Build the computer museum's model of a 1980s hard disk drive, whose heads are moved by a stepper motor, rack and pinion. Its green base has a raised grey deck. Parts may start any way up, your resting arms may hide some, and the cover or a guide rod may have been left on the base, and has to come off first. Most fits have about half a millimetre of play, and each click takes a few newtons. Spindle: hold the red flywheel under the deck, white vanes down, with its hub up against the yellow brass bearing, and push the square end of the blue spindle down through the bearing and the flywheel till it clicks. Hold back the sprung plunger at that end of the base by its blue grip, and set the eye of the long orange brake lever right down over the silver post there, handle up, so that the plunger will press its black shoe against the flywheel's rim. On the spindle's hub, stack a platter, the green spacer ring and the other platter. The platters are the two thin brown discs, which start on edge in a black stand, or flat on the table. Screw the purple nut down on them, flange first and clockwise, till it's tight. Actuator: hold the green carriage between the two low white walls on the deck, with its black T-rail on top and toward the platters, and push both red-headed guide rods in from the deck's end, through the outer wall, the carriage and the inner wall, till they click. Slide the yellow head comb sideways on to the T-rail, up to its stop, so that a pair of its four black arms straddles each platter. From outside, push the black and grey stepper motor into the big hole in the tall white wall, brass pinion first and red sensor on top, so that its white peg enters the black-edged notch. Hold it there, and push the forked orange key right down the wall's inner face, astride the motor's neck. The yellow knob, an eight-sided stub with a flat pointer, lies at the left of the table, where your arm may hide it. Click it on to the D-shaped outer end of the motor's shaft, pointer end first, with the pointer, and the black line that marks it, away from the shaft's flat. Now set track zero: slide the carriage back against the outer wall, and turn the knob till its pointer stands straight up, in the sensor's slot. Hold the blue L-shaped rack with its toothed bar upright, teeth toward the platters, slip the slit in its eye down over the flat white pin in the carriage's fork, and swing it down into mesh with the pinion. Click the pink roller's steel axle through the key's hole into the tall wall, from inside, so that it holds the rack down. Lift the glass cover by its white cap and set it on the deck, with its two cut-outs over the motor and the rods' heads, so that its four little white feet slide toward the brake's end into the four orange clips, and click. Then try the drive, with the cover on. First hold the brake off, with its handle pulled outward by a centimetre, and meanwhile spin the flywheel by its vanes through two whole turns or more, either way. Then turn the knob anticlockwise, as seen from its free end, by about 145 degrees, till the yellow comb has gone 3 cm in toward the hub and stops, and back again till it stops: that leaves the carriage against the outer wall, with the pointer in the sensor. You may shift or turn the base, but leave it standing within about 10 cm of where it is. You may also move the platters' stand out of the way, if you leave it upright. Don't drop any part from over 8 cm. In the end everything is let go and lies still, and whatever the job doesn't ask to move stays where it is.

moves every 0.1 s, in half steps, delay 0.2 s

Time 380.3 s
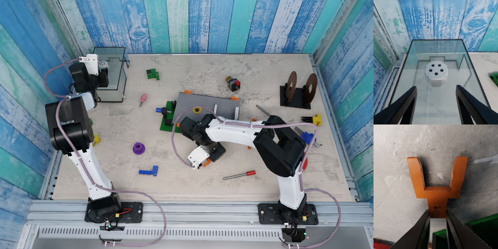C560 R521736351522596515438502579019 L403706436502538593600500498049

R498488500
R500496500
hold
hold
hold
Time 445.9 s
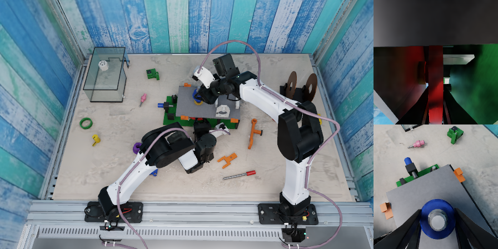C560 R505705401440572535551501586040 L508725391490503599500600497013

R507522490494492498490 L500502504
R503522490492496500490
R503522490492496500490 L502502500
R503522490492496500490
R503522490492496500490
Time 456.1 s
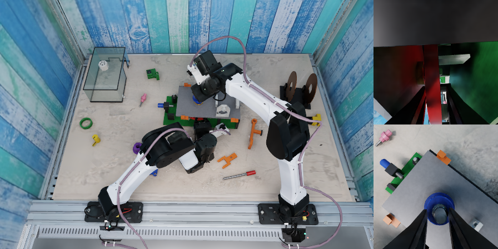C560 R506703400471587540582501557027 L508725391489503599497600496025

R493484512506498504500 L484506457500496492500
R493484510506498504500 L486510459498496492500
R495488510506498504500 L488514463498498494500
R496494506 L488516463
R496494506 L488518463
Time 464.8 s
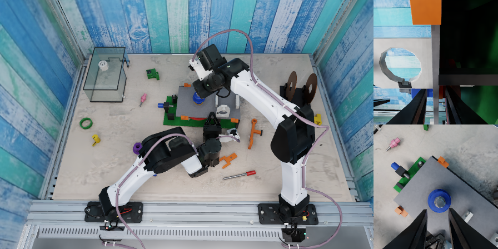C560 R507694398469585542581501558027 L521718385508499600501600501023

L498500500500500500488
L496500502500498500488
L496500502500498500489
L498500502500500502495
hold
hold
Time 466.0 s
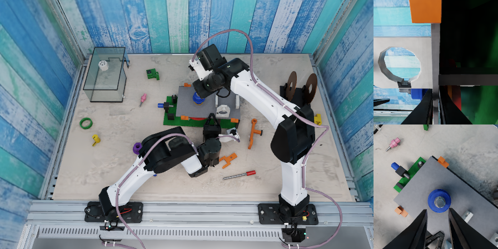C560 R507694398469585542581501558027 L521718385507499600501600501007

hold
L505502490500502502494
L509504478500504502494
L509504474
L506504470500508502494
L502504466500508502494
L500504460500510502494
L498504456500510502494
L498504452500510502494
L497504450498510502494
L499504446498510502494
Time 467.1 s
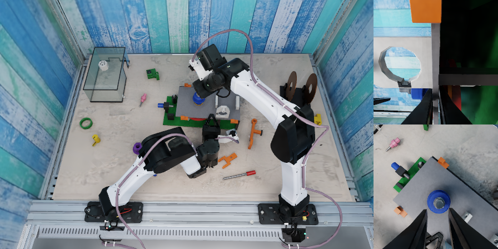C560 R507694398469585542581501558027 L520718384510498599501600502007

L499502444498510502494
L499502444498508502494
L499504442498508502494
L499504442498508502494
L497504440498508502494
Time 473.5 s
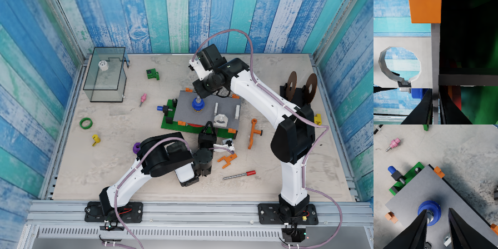C560 R507694398469585542581501558027 L518718376517498598501600502007

L469506474498486504494
L473506477498488504494
L479504477500492502494
L485502477500496502494
L489502479500498500494
L493500482
L493500482
L493500482
L493500482
L493500482
L493500482
L493500482
L493500482
L493500482
L493500482
L479504483500490502494
L465508486498480502494
L457512486498476504494
L451514487498472504494
L453514484498474506494
L453514482498474506494
L451514477496474506494
L449514475496474508494
L449514471496474508494
L450514469495474510494
L450514469496474508494
L451512471496474508494
L461508474498480506494
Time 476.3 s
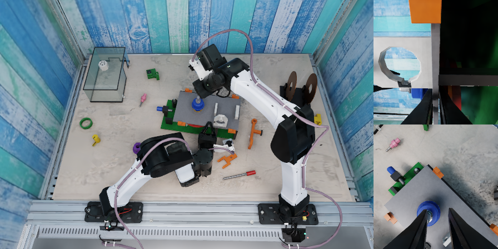C560 R507694398469585542581501558027 L518718375517498599501600502007

L471506476498486504494
L475506477498490504494
L481506477498492504494
L485504477500496504494
L489502479500498502494
L493500484500500500494
L495500484
L495500484
L495500484
L495500484
L493500484
L495500484
L495500484
L495500484
L495500484
L496500492
L500500500
L500500500500500500516
L500500498500500500516
L500500496500500500513
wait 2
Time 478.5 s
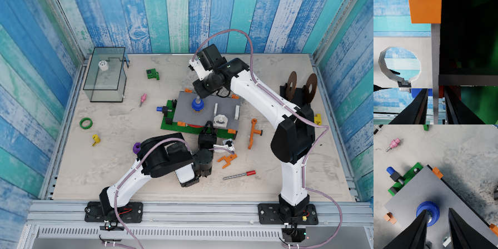C560 R507694398469585542581501558027 L518718375516498599501600502021

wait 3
L494500494
L491500488500496500500
L485504473498494504500
L484504459498492508500
L489506441495492514500
L494504430495490520500
L512492423493490526500
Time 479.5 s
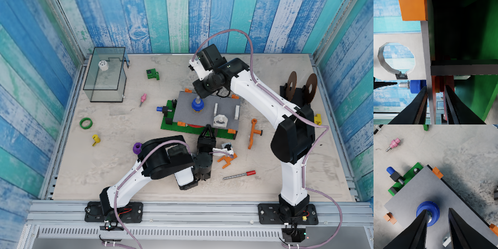C560 R507694398469585542581501558027 L516720371515500599498600501021

L528466427495488524500
L520456455497488514500
R515494487500512496500 L494440498498484508500
R531488474502524492500 L466436532494482506500
R544484464503532490500 L452428548494480506500
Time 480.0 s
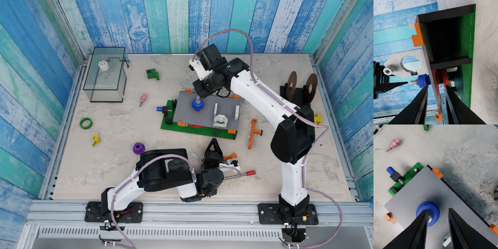C560 R507694398469585542581501558027 L521720357515505599483599498021

R557476445505536488500 L437426553494478504500
R562470433507536488500 L430440546492480506500
R570474423505538486500 L424450540491480510500
R559484441503530486500 L438464529492486508500
R565490441503530486500 L435464525494486506500
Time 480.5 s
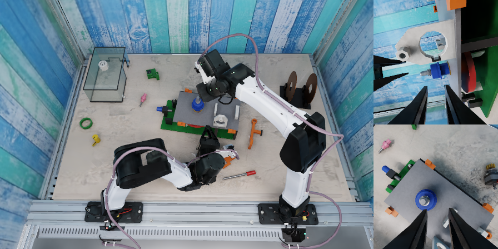C560 R513689391478584549589498545027 L513707365504508600481598493021

R571498438505532486500 L429464522492484506500
R580500424505532484500 L417456526492482506500
R565494441505526486500 L433460521494486502500
R565492445507524488500 L427464514494486502500
R569500443509524488500 L421472510492486506500
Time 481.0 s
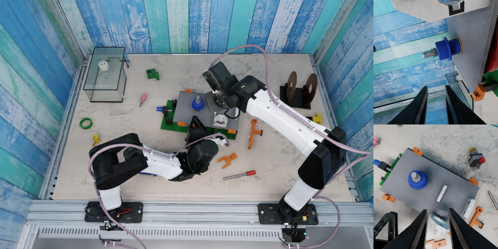C560 R521685379488582555595493531027 L501700371494511599478597487021

R576508430507524486500 L409466513492484506500
R563502445507520488500 L427468510494486502500
R564502453510524491500 L426472504492488502500
R570512454513526489500 L420478498492488504500
R577520446515528489500 L404474497490484503500
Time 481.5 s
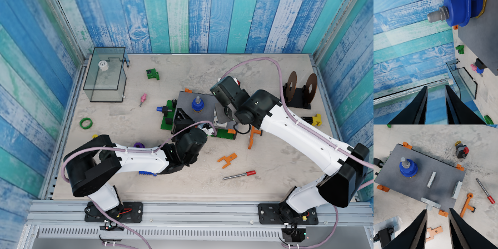C560 R529682369494579561598492521027 L488693374484514598477596483021

R564510459514524491500 L422478498492486502500
R551528475516524491500 L424482492492486502500
R541554484515524489500 L419488488490486503500
R535578484515524487500 L403484485490484503500
R526556491516520491500 L419484486492486502500
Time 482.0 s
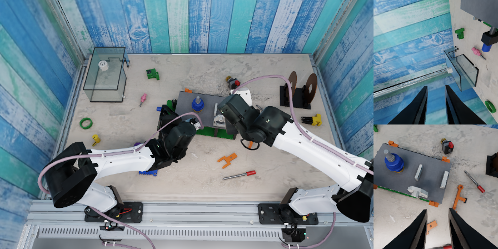C560 R538684361502574567599490509027 L474689374475517595477595477021

R524544497524522497500 L419490480492486504500
R526542499530524502500 L417498476490486505500
R530554496532526502500 L401496471490484503500
R528540499528522501500 L421494474492486502500
R530534500532522504500 L423496470492486502500
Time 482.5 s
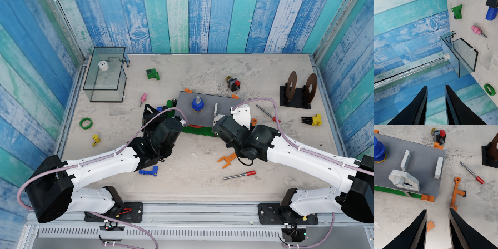C560 R541699357511569571599486499027 L460685372466520592478593471021

R534534498536524504500 L420504464490486503500
R543544488536524504500 L404502457490482503500
R538530492530520502500 L422500464492486502500
R542526492534520506500 L424506460490486501500
R547526490538520506500 L422512456488486503500
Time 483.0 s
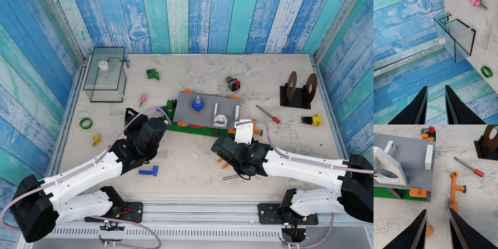C560 R545710355516560578599489488027 L445683367457523588480592467021

R557538483540520506500 L411514447488484503500
R544532500539518512500 L412488457492482498500
R527518519541514518500 L419466470496480494500
R513504527537512518500 L439462483498484494500
R517506521524510505500 L470442508500490494500
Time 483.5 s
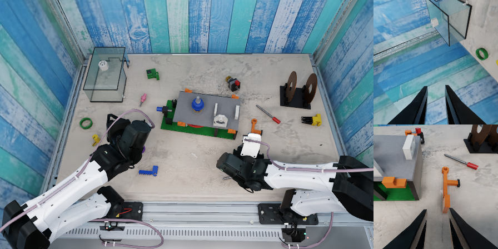C560 R551719352519548586598498480027 L430682360449526582484591461021

R531514512512510491500 L488430529500496494500
R548526504503510480500 L498418546
R548528498499508476500 L500438538
R540522496499506478500 L504442542
R530514496501506480500 L504436548502508496500
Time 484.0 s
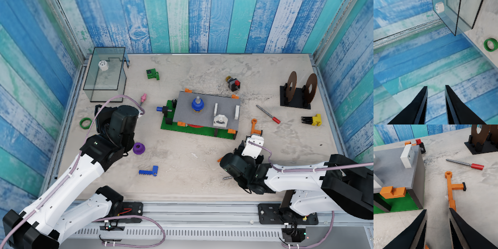C560 R552721355518541590597509477027 L425672365443528577490591460021

R528514493501506482500 L505418562506508496500
R530514494499506482500 L505426552508508494500
R530510494501506482500 L505426554508508496500
R526508493501504484500 L499430552508508496500
R522506495501504488500 L495428554510506499500
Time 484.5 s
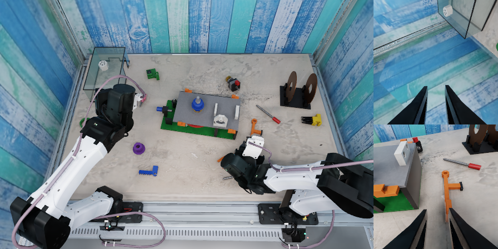C560 R553722355519540590597507476027 L426664375445530578488589457021

R512502499500502492500 L498432546510506497500
R506500500 L498440536510506497500
L494444530512502497500
L491450524512500497500
L491454520512498497500
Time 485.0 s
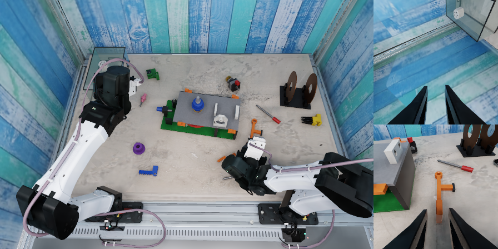C560 R556723355523538589597501474027 L425657384446530579486589457021

L489454517512498495500
L489454515512498495500
L489454513512498495500
L489456513512498497500
L491460510512498497500
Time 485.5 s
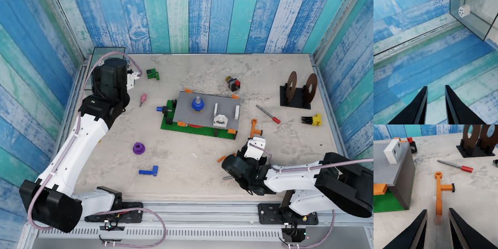C560 R556723355524538589597500474027 L424654387445529578486589457021

L492464508512498497500
L494464504512500495500
L494464502512500495500
L496464502512500495500
L496464502512500495500
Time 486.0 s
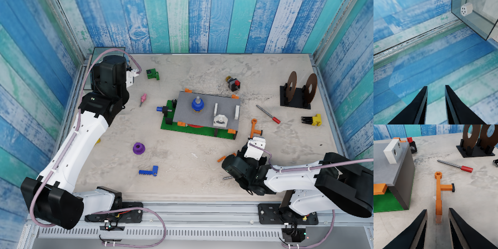C560 R556723355524538589597500474027 L423653389444529578486589457021

L496470502510500497500
L498480500508500496500
L500490498
L500494498
L498494496
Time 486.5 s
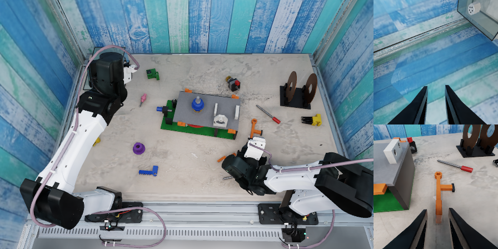C560 R556723355524538589597500474027 L423649389444526579488591461021

L498496496
L500496496
L498496496
L498496496
L498496496
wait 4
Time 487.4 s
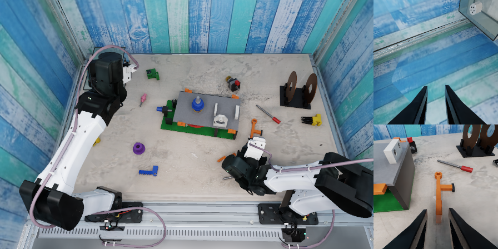C560 R556723355524538589597500474027 L422648389444526579489592462021

hold
R496502508502500504500
R489502515506498508500
R491506520508498508500
R489510521508498508500
R489510521506498508500
R489510521506498508500
R489508519506498506500
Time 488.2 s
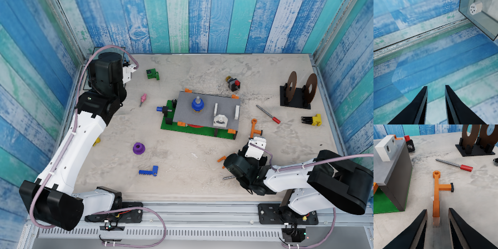C560 R558725357524538589596500474027 L422648389444526579489592462021

R491508518506498506500
R489504517506498506500
R489502517506498508500
R489504517504498506500
R491508516504498506500
